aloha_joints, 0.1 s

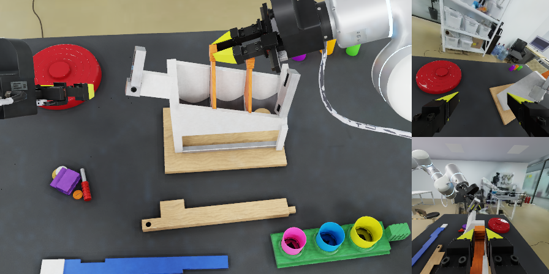R joints -29 -83 71 84 -62 39 -45, 709 6 247, -1 95 -32, 100 1 2, 17. L joints 17 -27 -4 114 13 84 26, 690 274 183, 55 -50 -67, -33 -86 38, 85. Camera 182 68 842, 52 -3 -85, -7 -100 0
[0.294, -0.477, -0.074, 1.990, 0.221, 1.470, 0.460, 1.00, -0.498, -1.455, 1.240, 1.468, -1.085, 0.676, -0.789, 0.20]

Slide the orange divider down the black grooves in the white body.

[0.294, -0.477, -0.074, 1.990, 0.221, 1.470, 0.460, 1.00, -0.504, -1.459, 1.232, 1.468, -1.088, 0.679, -0.791, 0.01]
